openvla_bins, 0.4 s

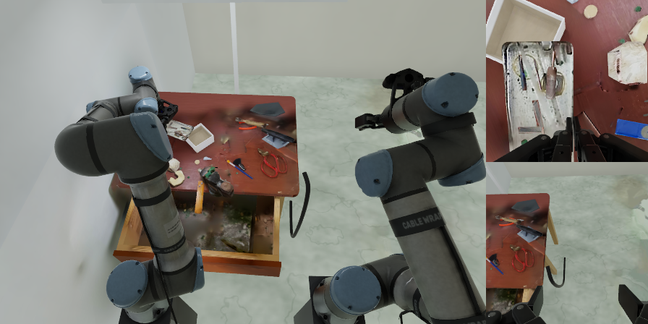R 366 -94 814, 3 7 100, 100 4 -3, 88. L -338 -128 1282, 6 56 83, -42 77 -49, 5. Camera 1068, -2 -56 -83

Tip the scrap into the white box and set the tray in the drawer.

128 128 128 128 128 128 255 129 127 128 126 122 131 0
